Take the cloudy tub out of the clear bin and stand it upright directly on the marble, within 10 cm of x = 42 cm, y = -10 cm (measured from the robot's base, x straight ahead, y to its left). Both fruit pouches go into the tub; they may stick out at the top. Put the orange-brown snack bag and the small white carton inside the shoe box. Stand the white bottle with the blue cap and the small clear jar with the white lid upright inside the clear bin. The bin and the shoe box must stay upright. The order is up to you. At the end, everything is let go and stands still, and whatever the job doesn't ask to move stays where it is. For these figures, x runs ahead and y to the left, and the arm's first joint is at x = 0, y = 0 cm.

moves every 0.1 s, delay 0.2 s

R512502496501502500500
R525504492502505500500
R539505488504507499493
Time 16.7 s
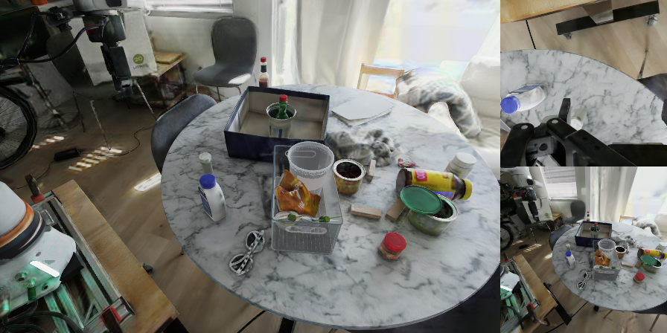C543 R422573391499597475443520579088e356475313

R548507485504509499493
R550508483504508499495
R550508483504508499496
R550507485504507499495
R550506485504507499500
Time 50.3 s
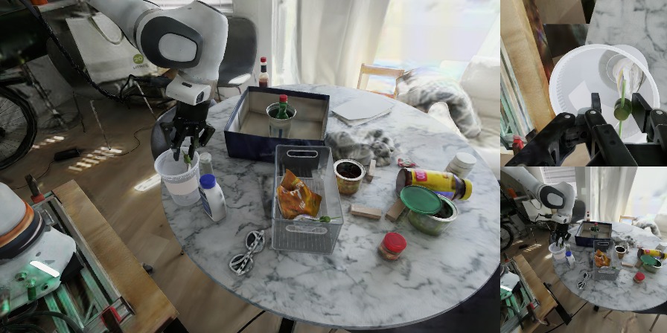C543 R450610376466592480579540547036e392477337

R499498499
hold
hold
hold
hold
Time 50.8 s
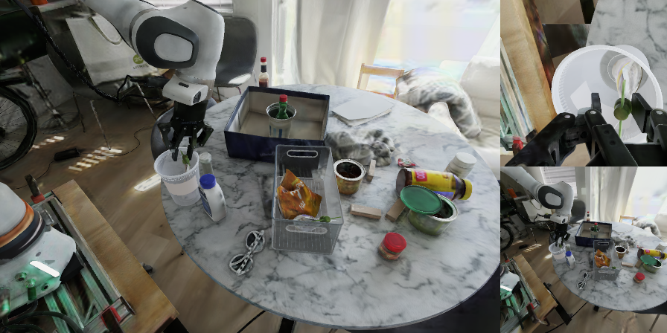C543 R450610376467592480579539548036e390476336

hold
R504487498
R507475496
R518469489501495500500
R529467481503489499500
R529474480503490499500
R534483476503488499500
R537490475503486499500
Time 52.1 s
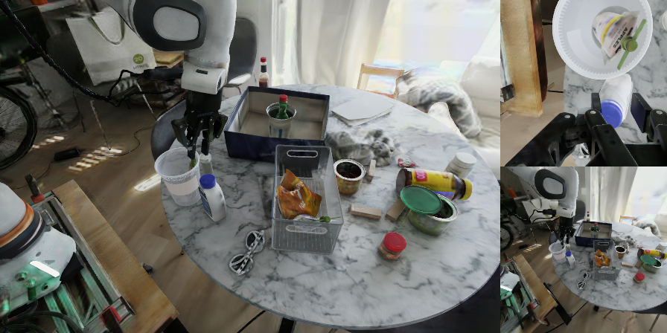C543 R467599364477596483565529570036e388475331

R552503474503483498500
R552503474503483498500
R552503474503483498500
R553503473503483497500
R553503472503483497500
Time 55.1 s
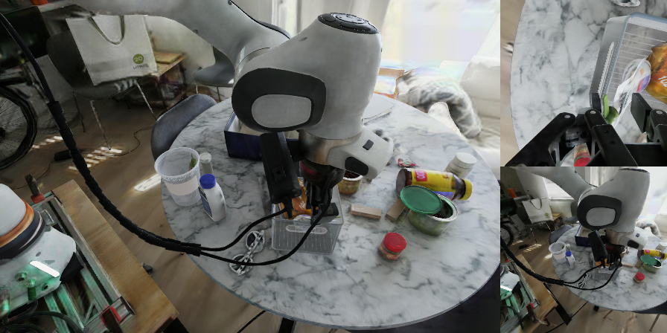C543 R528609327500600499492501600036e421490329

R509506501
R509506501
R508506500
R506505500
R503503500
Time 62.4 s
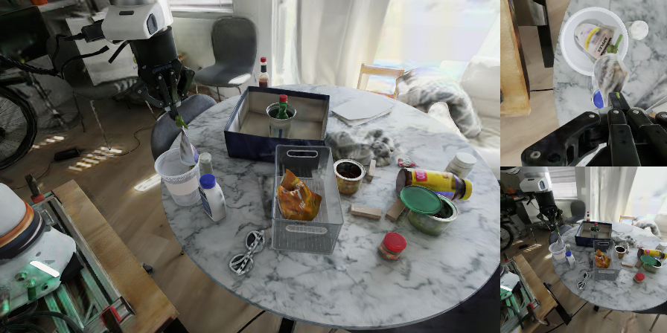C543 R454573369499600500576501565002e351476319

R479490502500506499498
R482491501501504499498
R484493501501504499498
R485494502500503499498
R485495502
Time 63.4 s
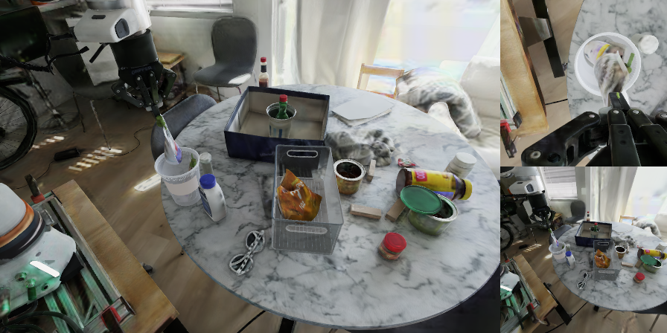C543 R445575372499600499582501557002e344478317

R496491500
R496491500
R496491500
R496491500
R496494498
R498496497
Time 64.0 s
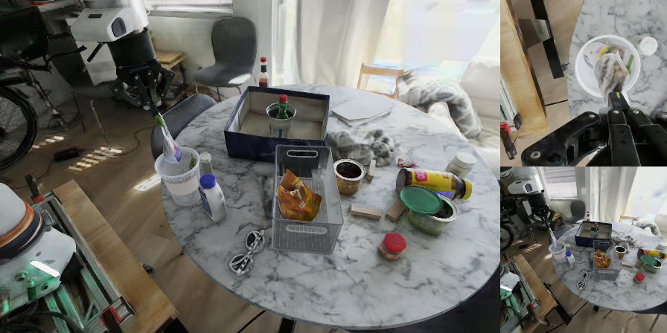C543 R444574373500600500582500557002e342479316

R500499497
R501501498
R501502499
hold
hold
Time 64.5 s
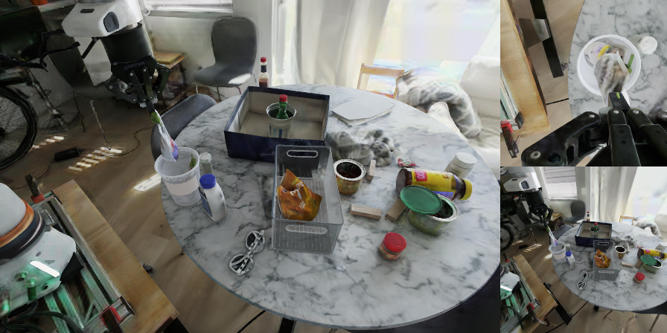C543 R443573372501600500583500556002e340480316

hold
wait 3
R501500501
R502499502
R502498502
R502498502
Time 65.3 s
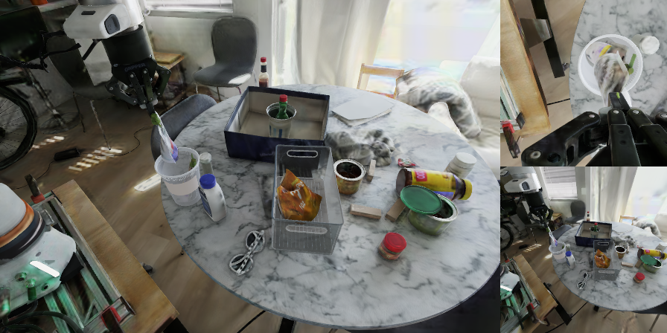C543 R443573372500600500583500556002e340480316

R502498502
R501498501
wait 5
R501512501
R503524501
R503538501
R502548500
R499550498
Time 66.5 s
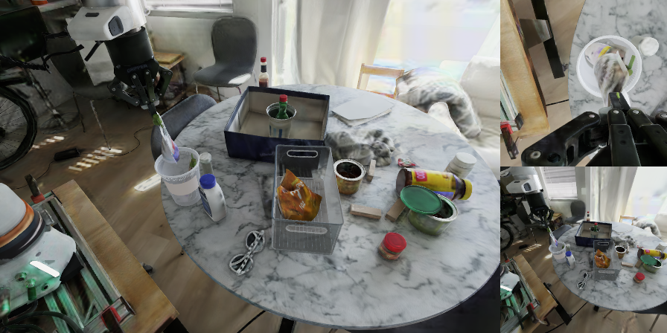C543 R444577373499600500582501557002e343479317

R498545497
R497538497
R498526497
R498521498
R498518498
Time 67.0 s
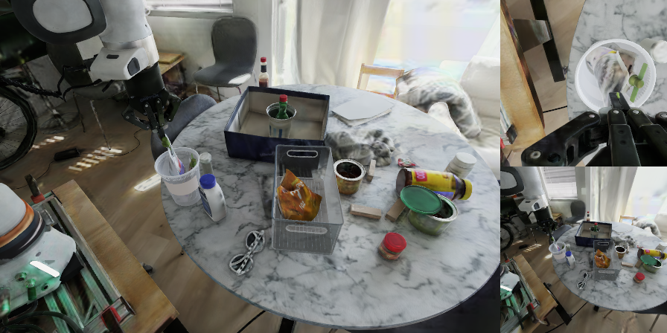C543 R444592372498600499582502557002e349476320

R498517498
R498515498
R499514498
R499513499
R499514499
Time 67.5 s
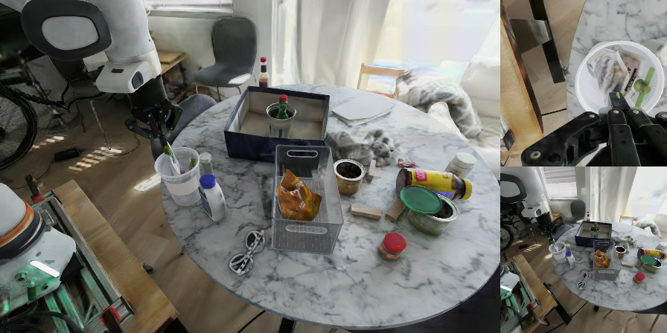C543 R444596372498600499582502557002e352476321

R499514498
R498512498
R499509498501501498528
R499507498501501498528
R499505498501501498525
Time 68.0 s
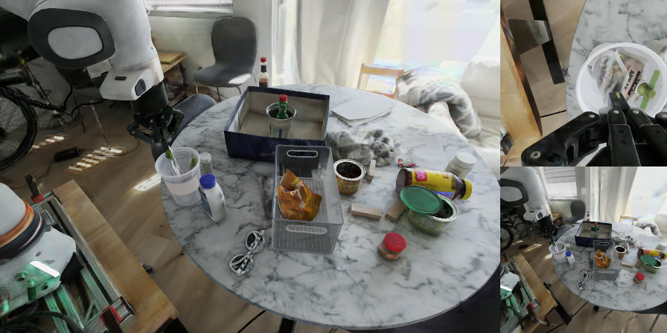C543 R444599372498600499582502557005e353475322

R499505498500501498516
R499505497500501498507
R498505497
R498503498
R498501499
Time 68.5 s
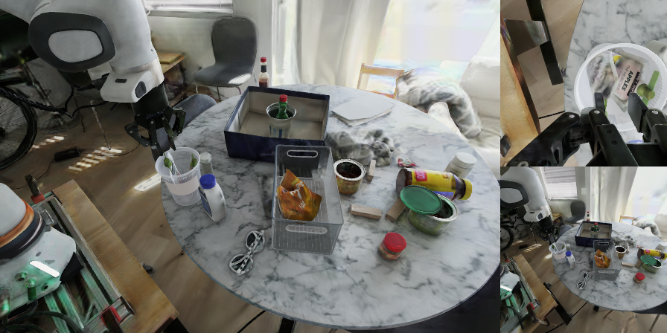C543 R444600372499600500583501556030e354475322

hold
hold
R500498499
R500498499
hold
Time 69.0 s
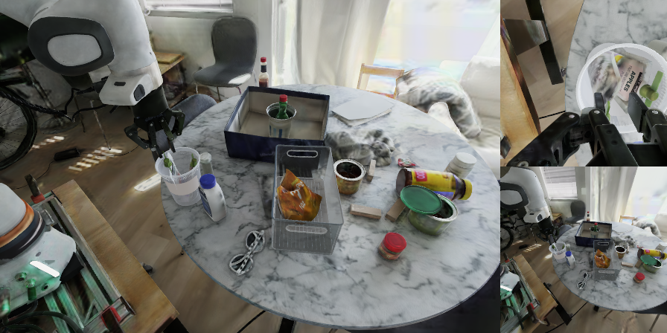C543 R443601372500600500583500556030e353475322

hold
hold
hold
R503487499
R507475499
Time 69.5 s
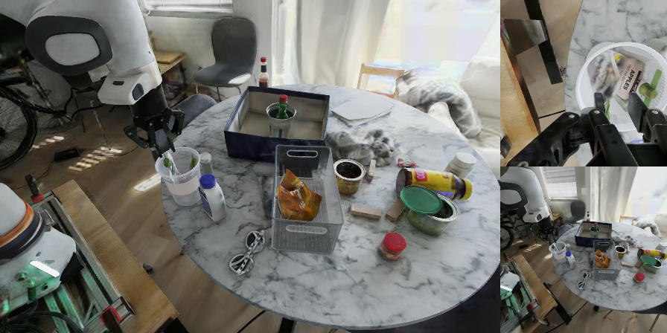C543 R444600372501600500583499555030e352475322

R521471496500495501508
R533470494500491501508
R542475491499488502506
R548485488498487502508
R552494488498486503508
R555501489498486504508
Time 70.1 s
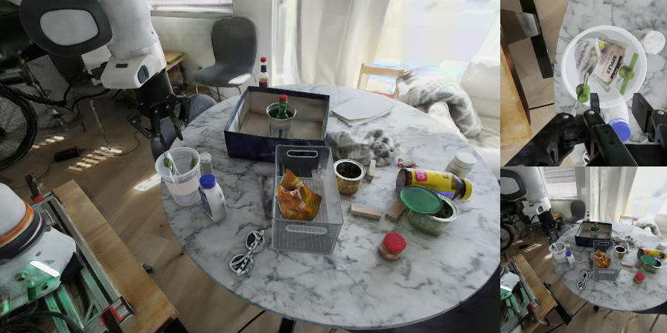C543 R454590370503600502578496562043e355475322

R543504492498489504500
R545506492498489504508
R548506492497487503508
R554506490497486502505
R544506491498489502500
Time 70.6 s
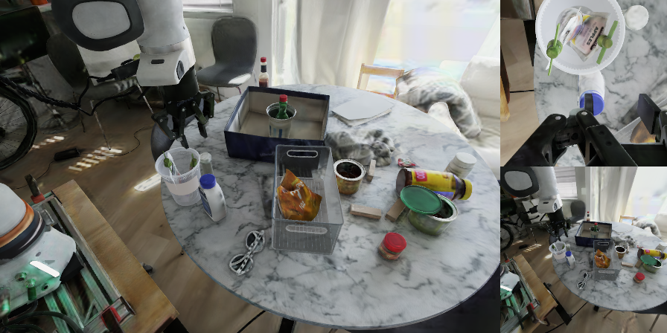C543 R467590367502600502571497570055e365474325

R546508491498489502507
R549510490498488502508
R555510489498486501507
R546510490497489501500
R548512489497489501507
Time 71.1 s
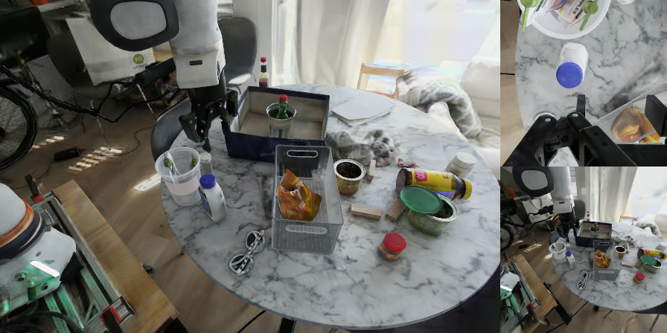C543 R482590365501600502562498579062e379474328

R550514489497488501507
R556514488497487501505
R546513489497489501500
R548514488497489501508
R550515487497488501508
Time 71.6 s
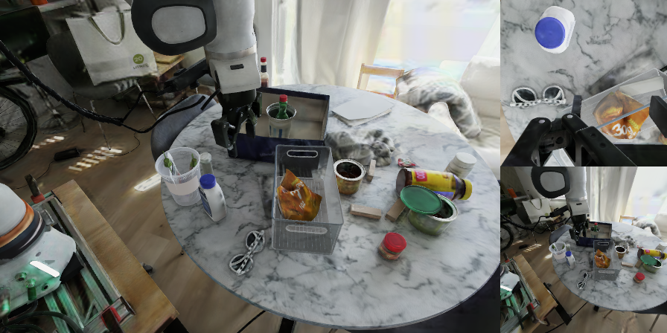C543 R496593362501600502553497585070e391476330

R555515486497486501506
R545514487497489502500
R544515487497489502507
R542515487497489503507
R540514487497489503505
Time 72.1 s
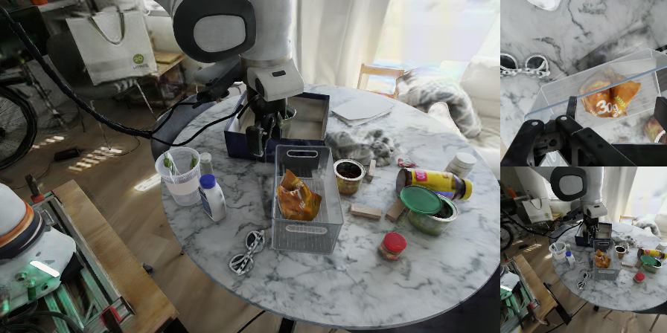C543 R511595360502600503543497590082e403480332

R537513488497490503500
R531513489497492502500
R527512490497493502500
R523511490496493502500
R520510490496494503500
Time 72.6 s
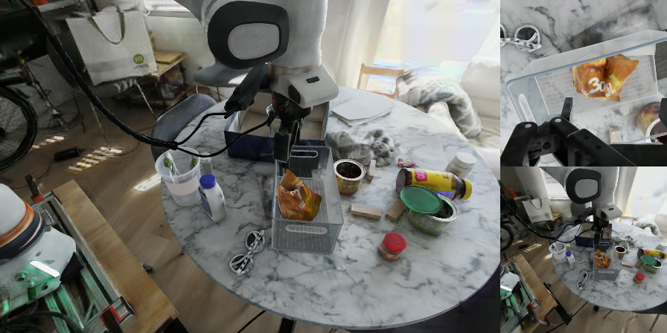C543 R521597358502600503536496593084e411484332

R518510490496494503500
R517510489496495503500
R517510489496495502500
R516510489496495502500
R513510489496495502500
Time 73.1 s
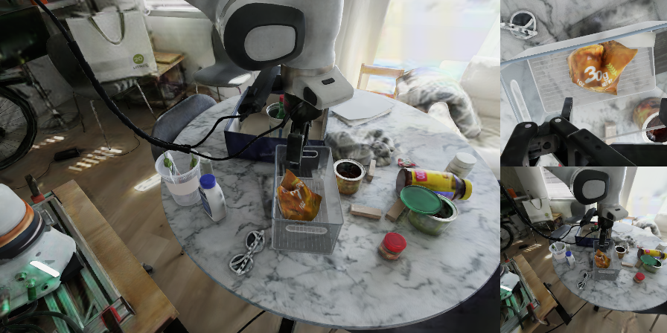C543 R525597358502600503533497594084e415486333

R510510489496495502500
R508509489496496502500
R506508490496497502500
R506508490496497502500
R505508490496497502500
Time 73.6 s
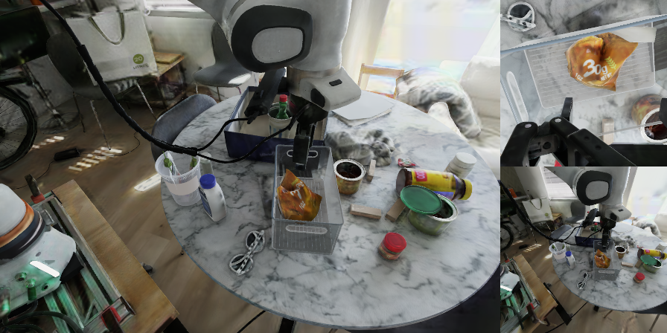C543 R527598358502600503532496595084e417488333

R505508492497497502500
R504506495498498502500
R503503499
hold
R500499502
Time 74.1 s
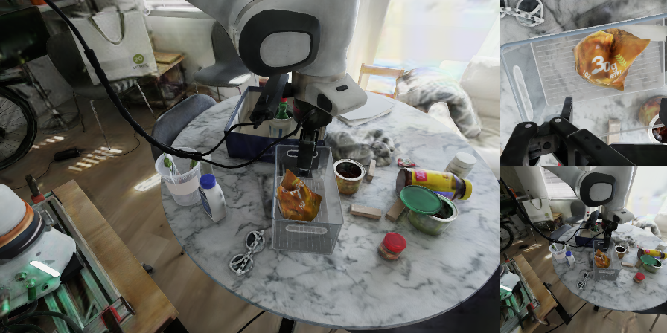C543 R528600355499600500529500596084e419489333

R498498501
R498499500
R498499499
R498499499
R498499499
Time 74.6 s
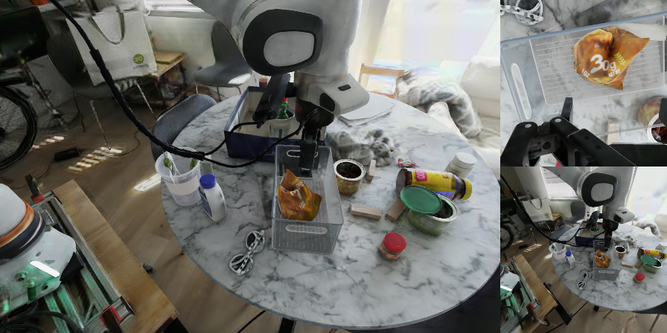C543 R528601355499600500529501596084e421490334

R498499500
R498499500
R498499500
R499511500
R500524500
R502538501500499499500
R506550501
R508550502
R508549501
R508547501
R507545501
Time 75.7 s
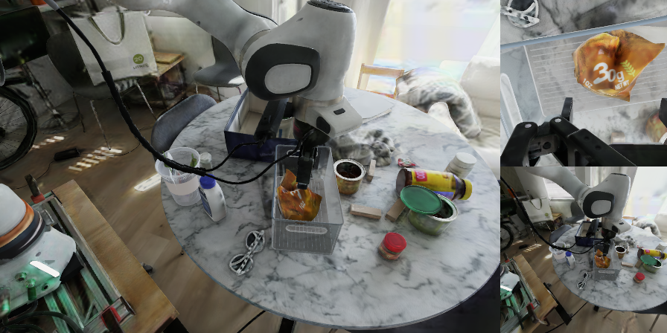C543 R528614356498600500529501596084e424494334

R506545500
R505543500
R504541500
R504529500501499498460
R504518500501499498460
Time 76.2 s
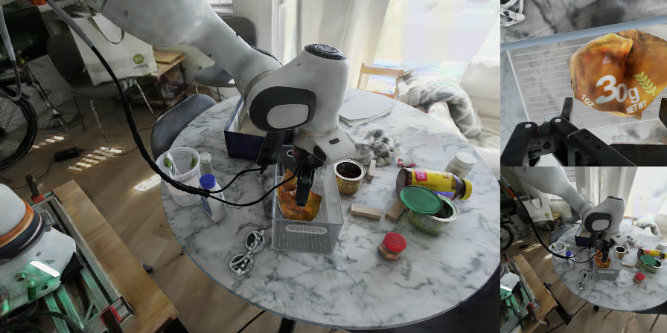C543 R528630355498600500529501596083e430500336

R505508501501499498460
R506503501501499498460
R506503501501499498460
R504503501501500498460
R503503501500500499460
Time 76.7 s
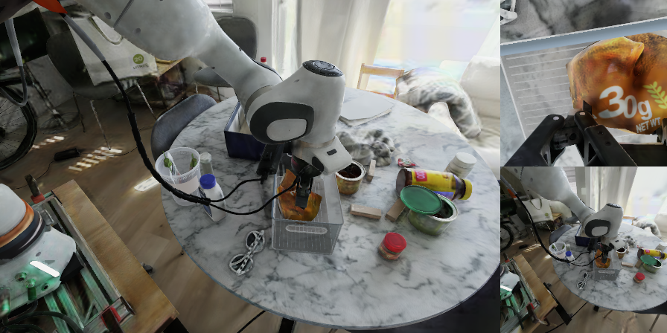C543 R529633355499600500528501596039e432502336

R501504500500500499465
R500504500500500500465
R500504500500500500465
R500504500
R500504500
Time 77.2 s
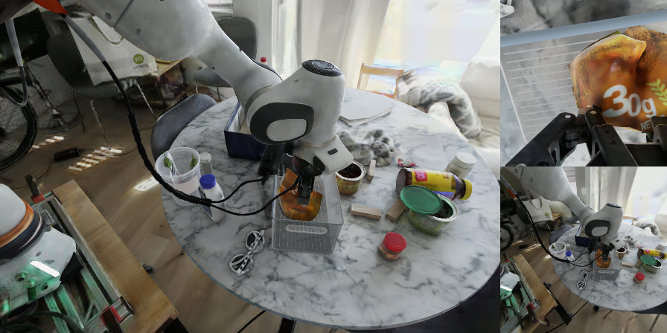C543 R530632356500600500527500596035e430500336

R499504500
R499503500
R499489500
R498474500
R497451500
R496428499
R494410499
R492424498
R490424498
R486426506
R485422514
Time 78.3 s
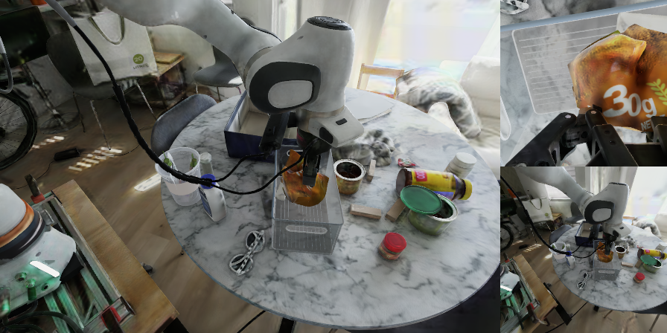C543 R531612356501600500528499596035e425494335

R483432528501502502490
R481445538502504502490
R479459544502505503490
R482472535502505503490
R483476536502505503490
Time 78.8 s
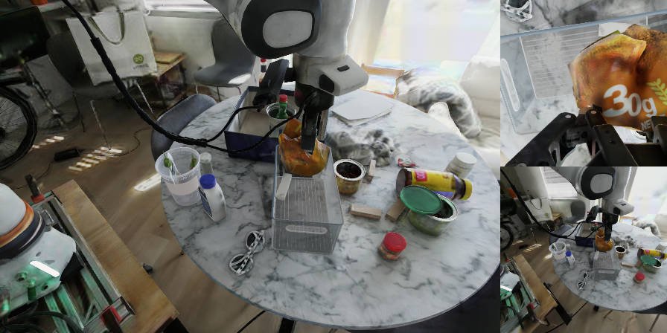C543 R528593365501600501527499596035e418489335

R483477538502506503490
R482475544503506503490
R484477536503505503490
R484477538503505503490
R484477539502506503490
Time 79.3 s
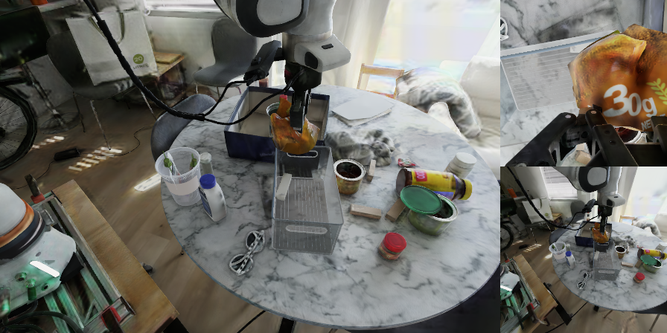C543 R525590380501600503530497595035e416488339

R484476544502506503490
R486478537502506503490
R486479538502506503490
R486480540502506503490
R486480545503506503490
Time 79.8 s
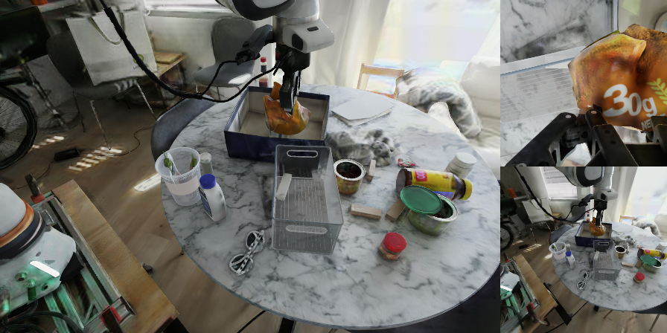C543 R521587392501600504534496594035e415489342

R487481537502505503490
R487482539502505503490
R487483540502505503490
R486483546503506503490
R487484537502505504490
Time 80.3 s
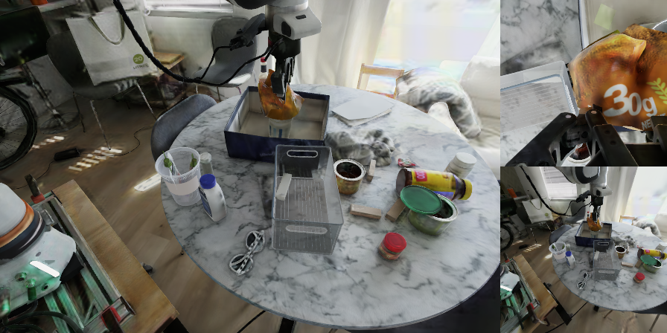C543 R518585407501600506537494593035e415490346

R487485539502505504490
R487486540502506504490
R486486546502506504490
R487486538502505503490
R487486539502505503490
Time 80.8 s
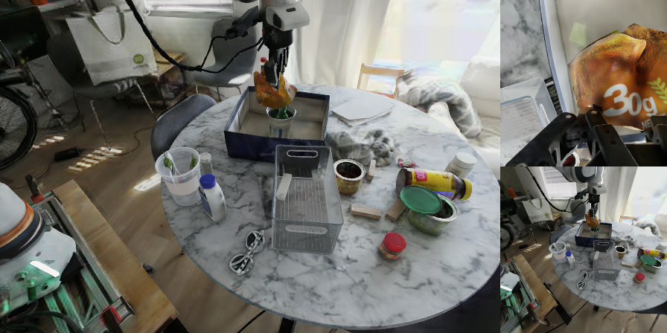C543 R515584423500600508540492591035e417493351

R487486540502506503490
R486486545502506504490
R488486537502505504490
R488487537502505503490
R489488535502506503490
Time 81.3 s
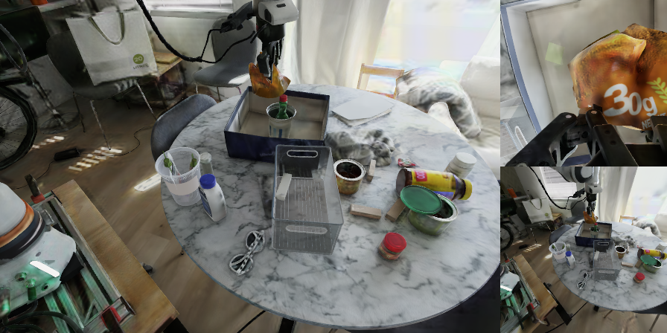C543 R511584437500599511543490590035e418497356

R489488534502506503490
R489488531501505503490
R490487526501505504490
R492490520501504503490
R494491514501503503490
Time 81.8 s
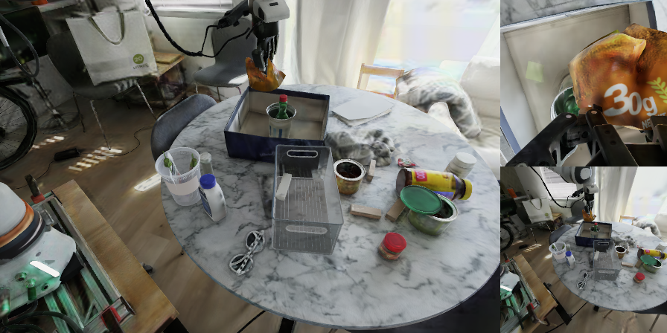C543 R509586448500599513546489588035e420501360

R494493511500503503490
R494493509500503503490
R494492509500503503490
R493492509500503502490
R493491509500503502490
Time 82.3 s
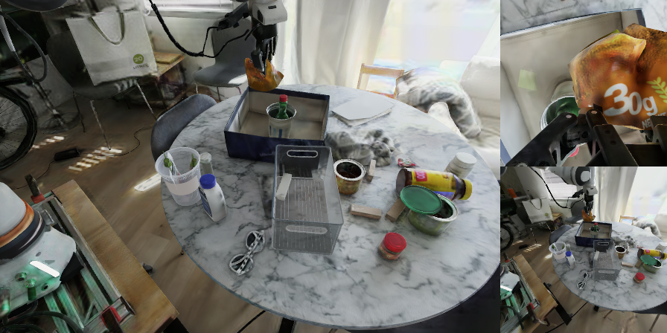C543 R508589452499599513547489588034e421504363

R494489507500503502490
R495487505500502502490
R496486503
R496485502
R496484502
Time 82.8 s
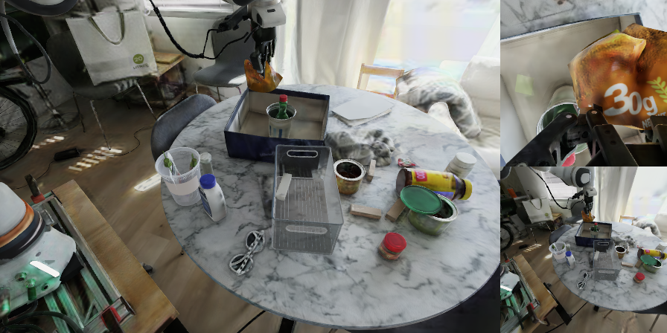C543 R508590453499599513547489588034e421505364

R495484502
R495486501
R496491500
R497495499
R498498498
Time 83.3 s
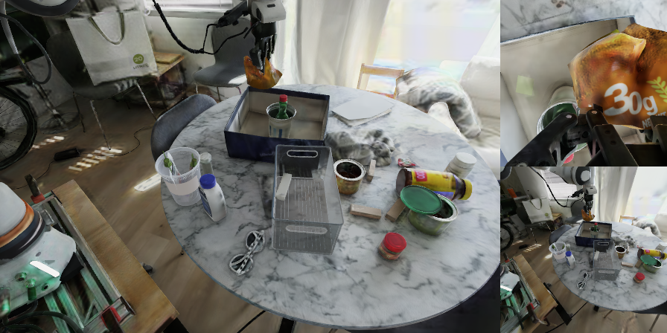C543 R507586454498599513548490587034e421505364

R498499498
hold
hold
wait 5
R498501499
R499501499
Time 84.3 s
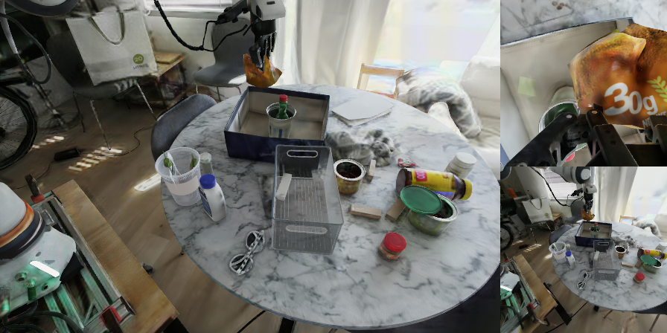C543 R507586454497599513549490587034e421505364

hold
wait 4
R501513501
R502526502
R504539503
R507549505501501499490
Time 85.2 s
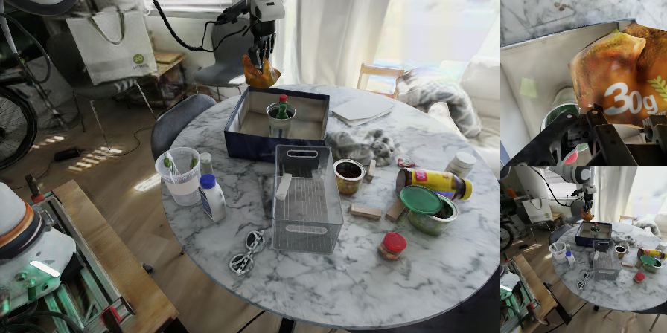C543 R506589453496599512549491587034e422506364

R509547506
R509549506
R509549506
R508537506
R508539506
